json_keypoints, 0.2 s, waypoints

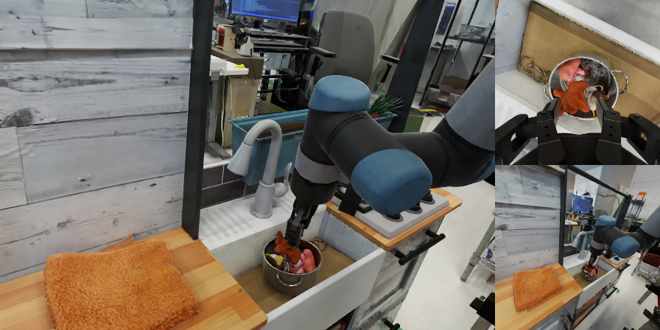R 631 -42 30, 17 -16 -97, -46 86 -22, 45. Camera 297 380 411, 69 -57 -44, -57 -81 14
{"arm": {"points": [610.6, -22.4, 147.1, 646.0, -70.0, 37.8, 615.9, -14.0, 23.2]}}

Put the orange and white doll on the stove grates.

{"arm": {"points": [594.4, -21.8, 119.5, 637.0, -72.4, 15.4, 613.1, -24.3, -2.4]}}
